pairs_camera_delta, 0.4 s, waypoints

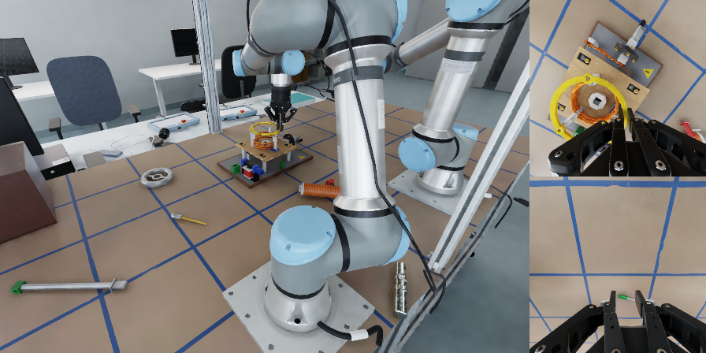R 415 -293 1229, 27 67 69, -64 -41 65, 34. L 63 -200 1067, 1 84 54, 95 16 -26, 10. Camera 579, -1 -84 -54

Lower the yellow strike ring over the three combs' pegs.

R: position x=+0 y=+0 z=+0 grip=-1 | L: position x=+0 y=+5 z=+3 rotation rx=-0.1 ry=+0.0 rz=+0.0 grip=-10
